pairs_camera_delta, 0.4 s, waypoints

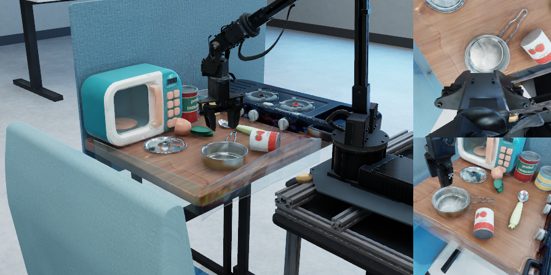R 31 -29 1061, 3 92 38, 92 -17 36, 37. Camera 464, 0 -93 -37

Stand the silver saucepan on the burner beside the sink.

position x=-26 y=+36 z=+1 rotation rx=-0.4 ry=-9.8 rz=-2.6 grip=-1
